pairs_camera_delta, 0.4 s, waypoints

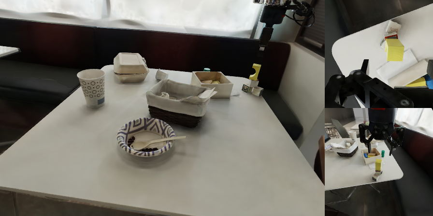R 387 -214 753, -5 85 52, -47 44 -77, 88. Camera 358, 5 -85 -52

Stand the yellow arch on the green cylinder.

position x=-2 y=+35 z=+17 rotation rx=+0.1 ry=+1.0 rz=+0.8 grip=-14
